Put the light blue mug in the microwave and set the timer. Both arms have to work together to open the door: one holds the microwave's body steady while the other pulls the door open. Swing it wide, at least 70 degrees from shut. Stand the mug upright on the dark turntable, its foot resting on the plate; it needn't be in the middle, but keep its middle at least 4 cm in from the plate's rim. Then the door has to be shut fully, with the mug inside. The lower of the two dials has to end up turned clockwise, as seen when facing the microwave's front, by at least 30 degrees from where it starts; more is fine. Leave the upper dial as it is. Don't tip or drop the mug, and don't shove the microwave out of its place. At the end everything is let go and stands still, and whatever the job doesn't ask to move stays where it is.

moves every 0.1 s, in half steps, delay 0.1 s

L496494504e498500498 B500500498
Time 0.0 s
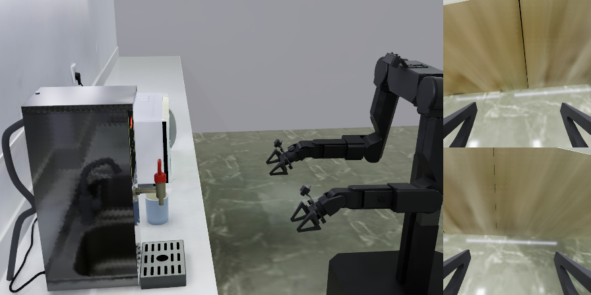C520 R553718769415553501493487599099e670694786 L566719637417554486492514599099e683694640

L481468510497502508500e487496491
L467438527494504518500e477494484
L455408550492508525500e464490477
L446378561491512531500e451484467
L447360574493514535500e441478463
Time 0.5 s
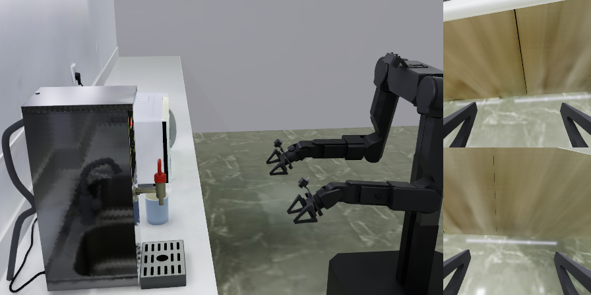C520 R553718769415553501493487599099e670694786 L562710643413547485491515599099e680693638

L460352589495514538500e437474460
L477352602495516538500e435470460
L496358612497520538500e435466460
L514368612501520536500e435464460
L530382607503522532500e435460460
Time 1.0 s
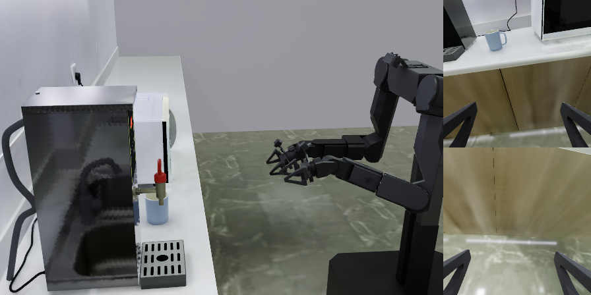C520 R553718769415553501493487599099e670694786 L557679665402520492495513599099e666687630

L545398602506524527500e437458462
L556416587506522523500e443456465
L563434576506520519500e447456467
L567452560507518513500e451456469
L566464550505518509500e458458472
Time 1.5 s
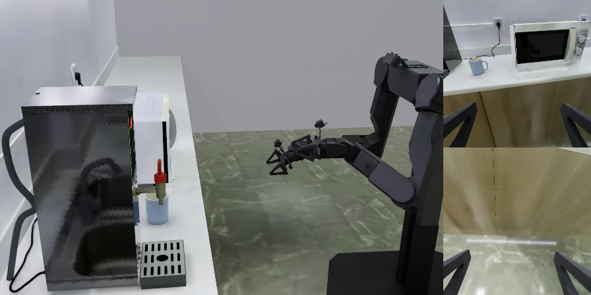C520 R553718769415553501493487599099e670694786 L569661685400503506506505600099e653678622

L561474536506516505500e464462475
L552482523506514503500e470466477
L543486514502512502500e476470480
L532488507500508502500e481476484
L520488504e487484491
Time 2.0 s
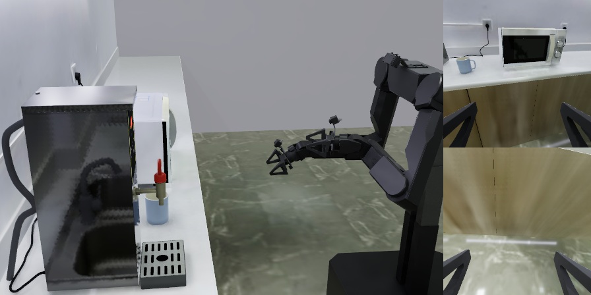C520 R553718769415553501493487599099e670694786 L582659691401502515515499599099e646672618

L508490503e492490495
L502490500
L500490498
L500490498
L498490498
L498490498
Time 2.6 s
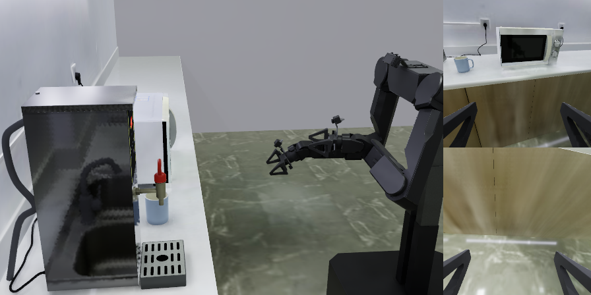C520 R553718769415553501493487599099e670694786 L583658692401502517517498599099e645671617

L500492498
L502496500
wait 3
R494482503500500504500e495498508
R481434512499502512500e484490527
R466364521500502526500e469480555
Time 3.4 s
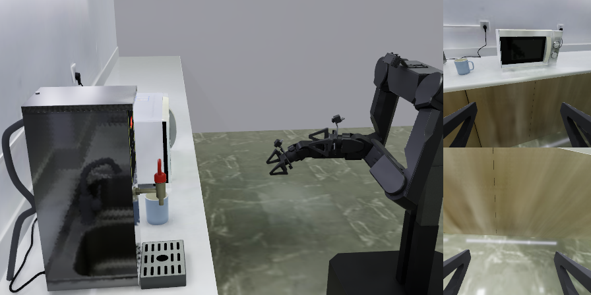C520 R553717769415553501494488599099e669694788 L583658691401501517517499599099e645670617

R458292522500498540500e452464582
R465244505496494546500e437450597
R494234481492486545500e434436605
R530250457490478541500e440424607
R563282447491474531500e450416604
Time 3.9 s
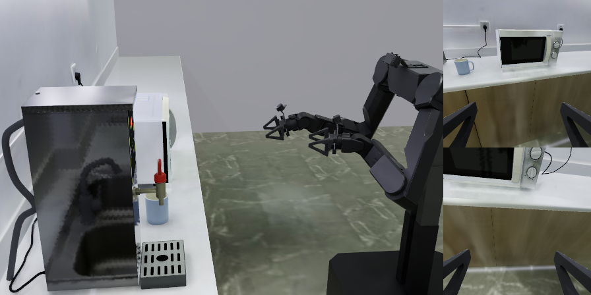C520 R549671772404528497495494600099e659683807 L583657691401501517517499599099e645670617

R586320435492468521500e457412595
R596358438495468516500e467414581
R593400444497470508500e476424566
R578434457498476502500e484438549
R553458473500484502500e489460529
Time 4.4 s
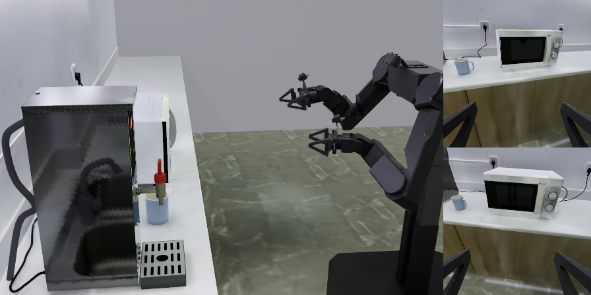C520 R568638761405518475475501597099e651665828 L583657691401501517517499599099e645670617

R525476486502492504500e495482514
R509490493
R502494496
R500494496
R502494496
R502494498
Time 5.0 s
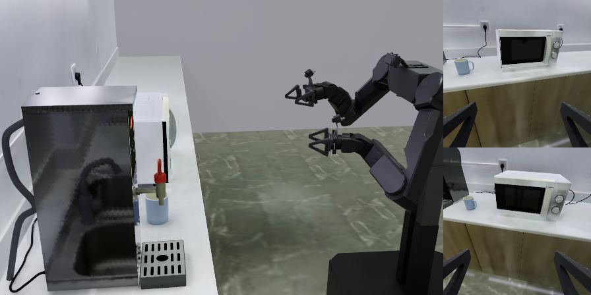C520 R573635758406518471470500595099e650661831 L583657691401501517517499599099e645670617

R500492498
R500494498
hold
hold
hold
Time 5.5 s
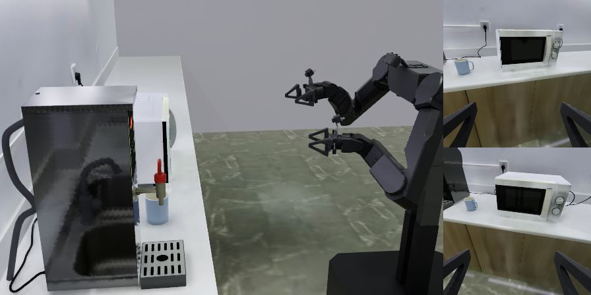C520 R572634758406517470470500595099e649661831 L583657691401501517517499599099e644670617

B504498500
B509495500
B513493500
B516491500
B518490500
B518489501
B518489501
B518489500
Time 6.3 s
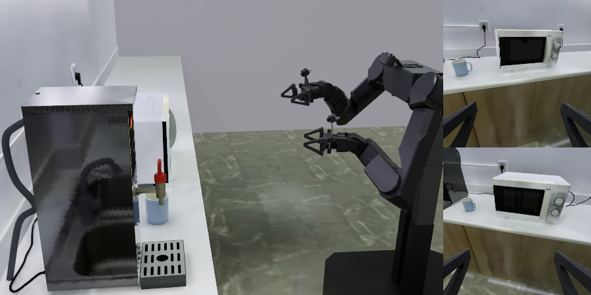C520 R568634760406517470470500595099e644661833 L579657693401501517517499599099e640670619

B518489500
B518490500
B518490500
B518490500
B518490500
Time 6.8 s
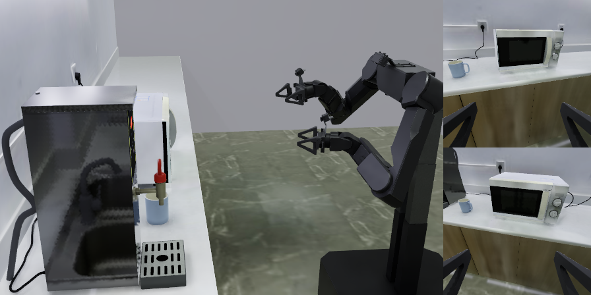C520 R562634763406517470470500595099e639661835 L573657696401501517517499599099e634670621

B518489500
B518489500
B519489500
B519489501
B519489501
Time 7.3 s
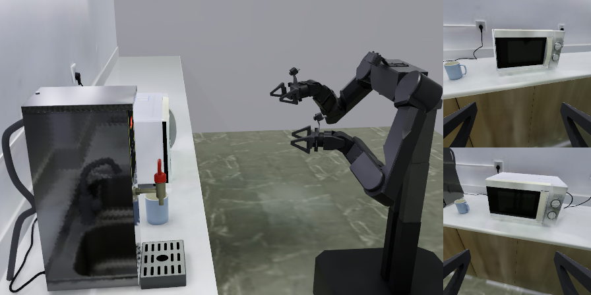C520 R556634765406517470470500595099e633661838 L567657698401501517517499599099e628670624

B518490500
B518490500
B518490500
B518489500
B518489500
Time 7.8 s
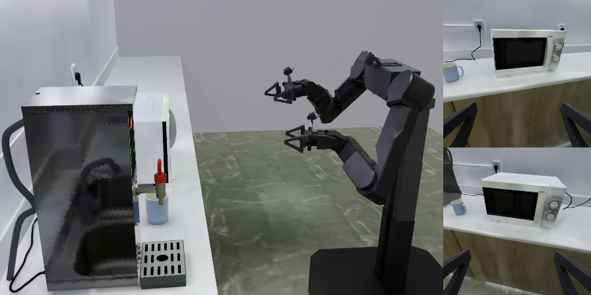C520 R551634767406517470470500595099e627661840 L561657701401501517517499599099e623670626

B518489500
B518489500
B518490501
B518490501
B518490500
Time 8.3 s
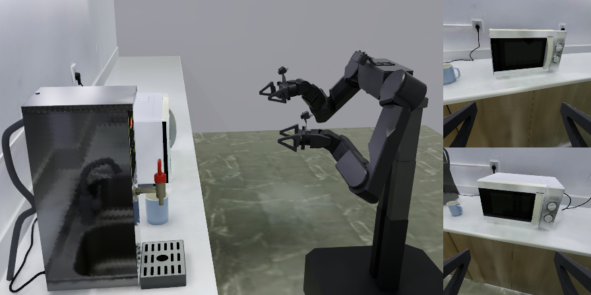C520 R545634770406517470470500595099e622661843 L556657703401501517517499599099e617670629

B518489500
B518489500
B518489500
B519489501
B519490501
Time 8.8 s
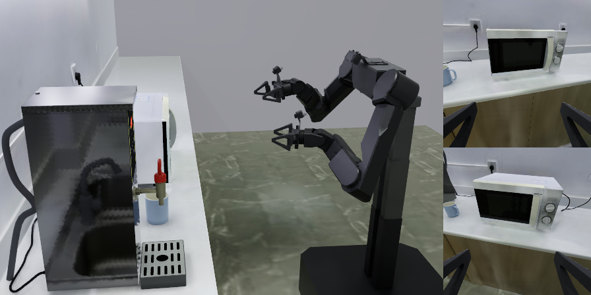C520 R539634773406517470470500595099e616661845 L550657706401501517517499599099e611670631

B519490500
B518490500
B518489501
B518489501
B518489500
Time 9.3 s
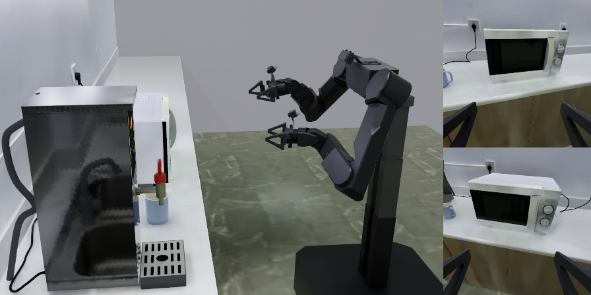C520 R533634775406517470470500595099e610661848 L544657708401501517517499599099e605670634

B518489500
B518490500
B518490500
B518490500
B518490501
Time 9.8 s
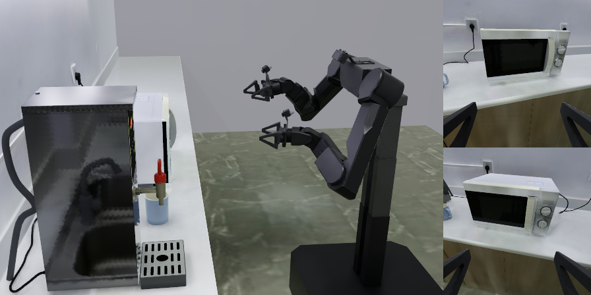C520 R528634777406517470470500595099e604661850 L539657711401501517517499599099e600670636

B518489501
B518489500
B518489500
B518489500
B518489500
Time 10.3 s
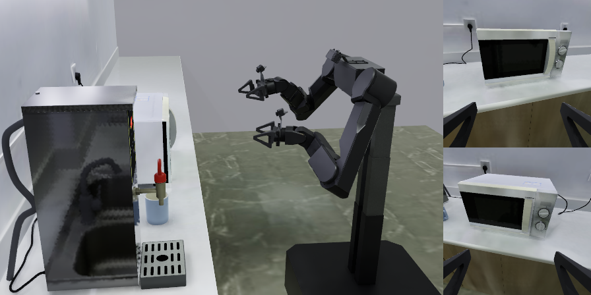C520 R522634780406517470470500595099e598661853 L533657713401501517517499599099e594670638

B518490501
B519490501
B519490500
B519490500
B518489501
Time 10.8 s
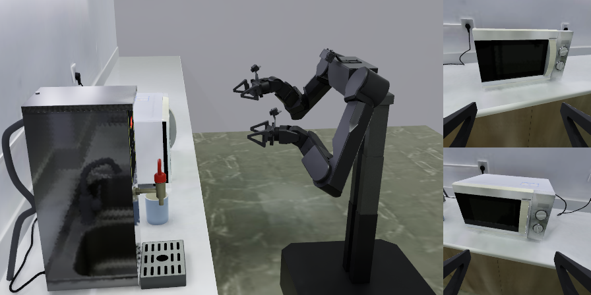C520 R516634782406517470470500595099e593661855 L527657715401501517517499599099e589670641

B518489501
B518489500
B518489500
B518489500
B518490501
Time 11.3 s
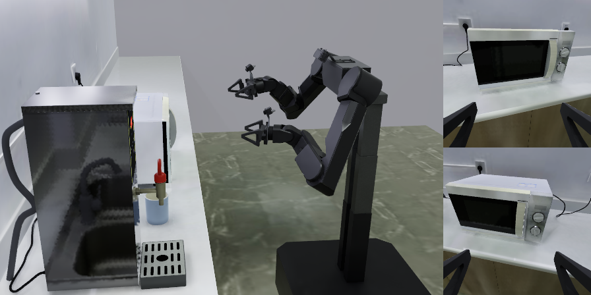C520 R510634784406517470469500595099e587661857 L521657718401501517517499599099e583670643

B518490501
B518490500
B518490500
B518489500
B518489500
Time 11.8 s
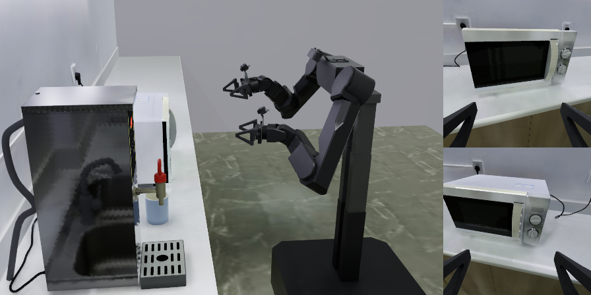C520 R505634787406517470469500595099e581661860 L516657720401501517517499599099e577670646

B518489501
B518489501
B518489500
B518490500
B519490500
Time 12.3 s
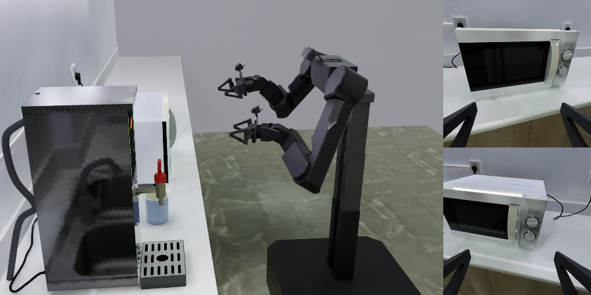C520 R499634789406517470469500595099e575661862 L510657723401501517517499599099e572670648

B519490500
B519489501
B518489501
B518489500
B518489500
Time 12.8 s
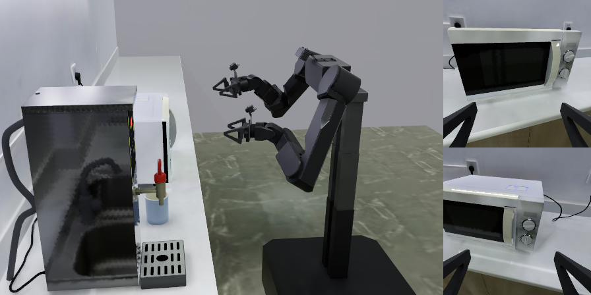C520 R493634791406517470469500595099e569661865 L504657725401501516516499599099e566670650

B518490500
B518490500
B518490501
B518489501
B518489501
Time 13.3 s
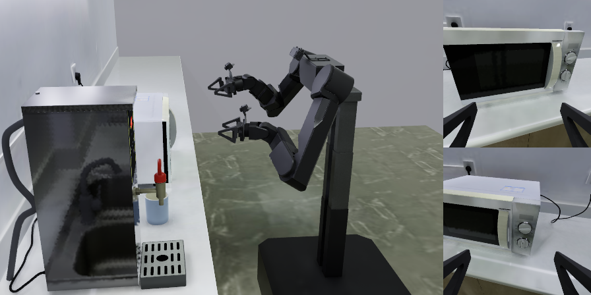C520 R487634794406517470469500595099e563661867 L498657727401501516516499599099e560670653

B518489500
B518489500
B518490500
B518490500
B518490501
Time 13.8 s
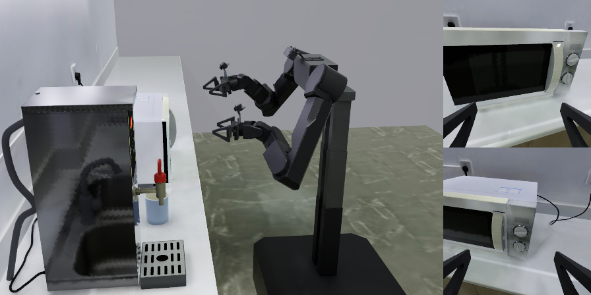C520 R482634796406517470469500595099e558661869 L493657730401501516516499599099e555670655

B518489501
B514492500
B510494500
B506496500
hold
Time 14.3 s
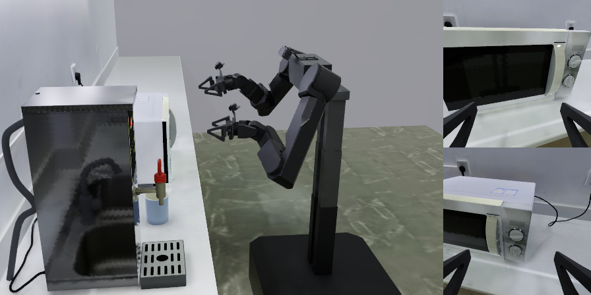C520 R477634798406517470469500595099e553661871 L488657731401501516516499599099e550670657

hold
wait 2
R486496499503496494491 L493502511500498498500
R472492497503494490491 L486506521
R435472504507492487472 L469512551501496494491
R411470501510488479477 L457524572499492490491
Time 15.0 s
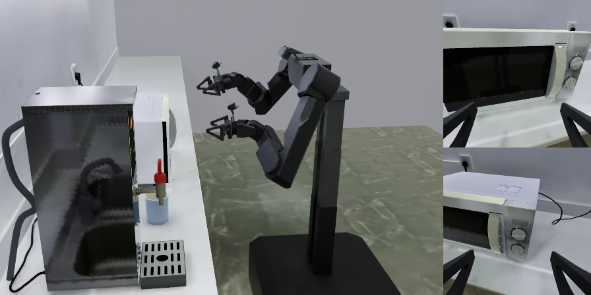C520 R474634796410525464463501593084e549658872 L486658733401503514514499599097e547670661

R390456513512492481463 L447522589499494492487
R389464509512490475475 L443530587497492490492e464522605
R387476503512490475469 L442532581495490489488e472520606
R386482491511490475483 L440532581499486488492
R390506471509488473489 L438530574497486490489
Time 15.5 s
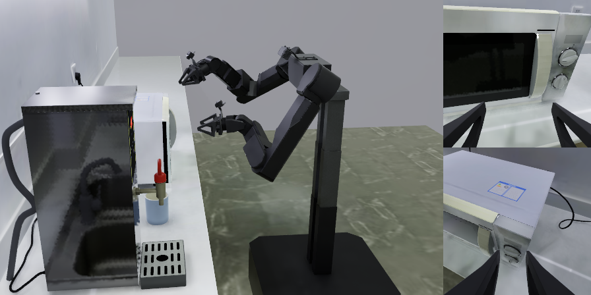C520 R451626795423547457450498587026e530643868 L475663755401512509509498600076e537674685

R389516463509488475500 L433524572497484490493
R403530464508492477500 L423522551499480492494
R415532468506496480500 L416522538499478494500
R446538477503496486500 L416520512498478496500
R469538485501498492500 L422516498498480496500
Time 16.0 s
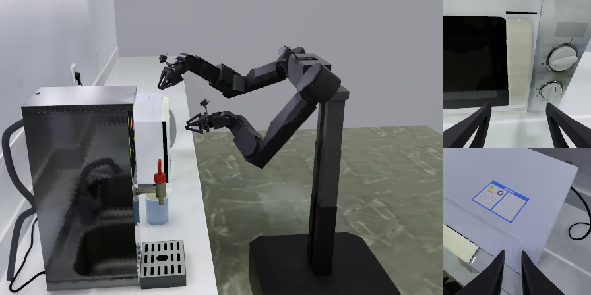C520 R430631787437563455441499581020e514634857 L459668771402517497496498600065e531672708

R487538493 L435514488498486496500
R493540489 L447510489498494496500
R497538488 L465506489
R499542488 L475504489
R501536490 L486502497
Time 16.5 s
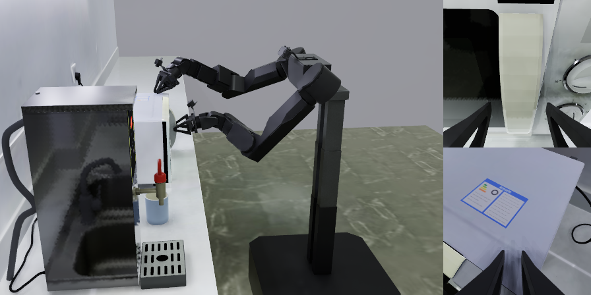C520 R426634786437562454441500581020e513634855 L447669769402518490490499600065e528669714

R501536490501500494500 L492502497e492490503
R501534490501500494500 L496500500e492492501
R503534490501500492500 L496498502
R503536490501500492500 L500504500
R503534490503500494500 L500506500
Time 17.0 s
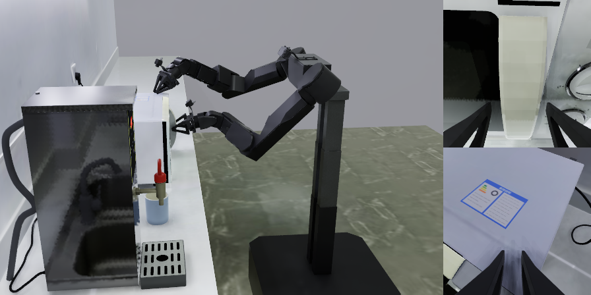C520 R426634786436562454441499581020e513634855 L445669769402519490490498599065e527668715

R503534492503500494500
R503534492501498494500
R503534492501498494500
R503534494501500492500
R503534494501500492500
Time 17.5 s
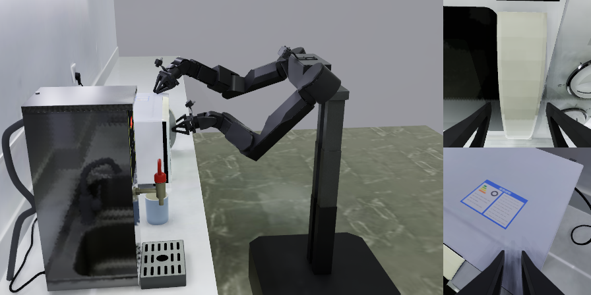C520 R426634786436562454441499581020e513635855 L445670769402519490490499599065e527668715

R503534494501500492500 L500500502500500500460
R503534494501500492500 L500500502500500500460
R503534494501500492500 L502500502500500500460
R503534494501500492500 L502500502500500500467
R503534492501500492500 L502498502500500500467
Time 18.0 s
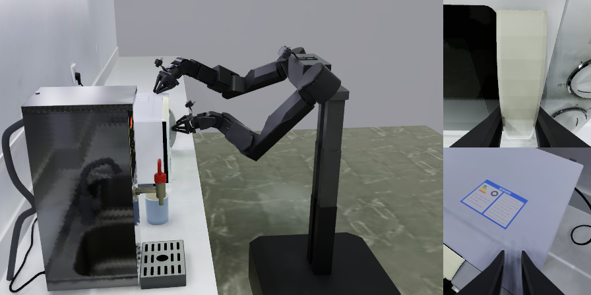C520 R426634786436562454441499581020e513635855 L445670769402519490490499599034e527668715

R503534492501500492500 L500498502500500500467
R503534492501500492500 L508498503500502502490
R503534492501500492500 L514498501500506500490
R503534492501500492500 L536498499500514500490
R503534492501498492500 L558492502502522502490
R503534492501498492500 L586492500504532504490
